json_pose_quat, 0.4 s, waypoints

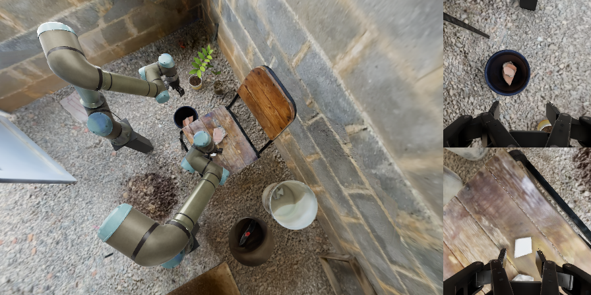R 441 -48 488, 9 -8 -99, -73 68 -12, 48. L 464 453 419, -6 -5 -100, -24 97 -3, 73. Camera 387 -241 1620, 10 16 -98, 84 -54 -1
{"right": {"position": [0.441, -0.048, 0.488], "rotation": [0.023, -0.397, 0.916, -0.054], "gripper": 0.048}, "left": {"position": [0.464, 0.453, 0.419], "rotation": [0.034, 0.120, -0.992, 0.019], "gripper": 0.073}}

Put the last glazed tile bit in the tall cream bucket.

{"right": {"position": [0.438, -0.052, 0.447], "rotation": [-0.002, -0.401, 0.916, 0.001], "gripper": 0.049}, "left": {"position": [0.465, 0.453, 0.419], "rotation": [0.033, 0.120, -0.992, 0.018], "gripper": 0.074}}
